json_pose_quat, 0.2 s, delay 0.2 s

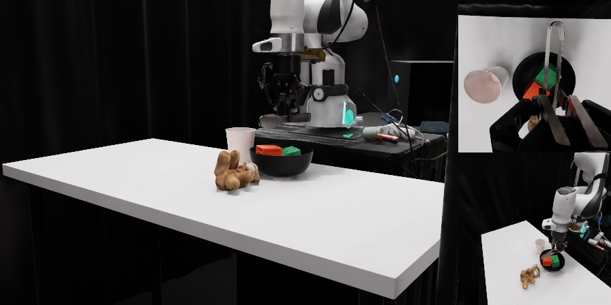R 436 145 155, 1 0 -100, -3 100 0, 27. Camera 1541 943 325, -73 -66 -19, -67 74 -1
{"arm": {"position": [0.436, 0.145, 0.155], "rotation": [0.007, -0.017, 1.000, 0.001], "gripper": 0.027}}

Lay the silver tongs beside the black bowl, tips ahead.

{"arm": {"position": [0.442, 0.209, 0.150], "rotation": [0.001, -0.015, 1.000, 0.000], "gripper": 0.000}}
